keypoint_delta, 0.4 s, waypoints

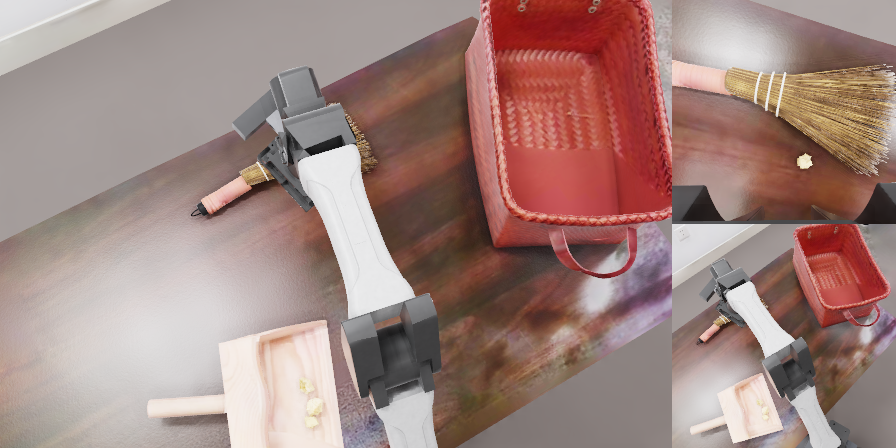R -22 918 372, -15 96 25, 72 -7 69, 40. Camera 1005, 0 94 33, 100 0 0

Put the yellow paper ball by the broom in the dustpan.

R508524521517503499507500496
